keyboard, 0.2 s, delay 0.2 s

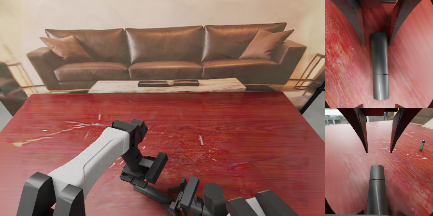R 20 694 246, -86 25 45, 46 -1 89, 58. L -91 630 298, 29 94 -15, -45 0 -89, 53. Camera 703, 0 69 73, 100 0 0

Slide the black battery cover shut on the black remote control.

R> a1 x1 L> d2 f11 s1 k1 x1
